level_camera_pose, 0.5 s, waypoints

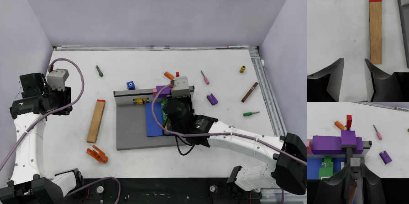R 107 734 470, 7 25 96, 98 -21 -2, 16. L -338 753 436, 9 76 64, 99 0 -15, 35. Camera 954, 0 86 52, 100 0 0
R527684367507525596598479498016 L415688359509576564599500485035

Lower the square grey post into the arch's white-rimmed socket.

R519684367496524597600495505000 L415688359510576564599500485035
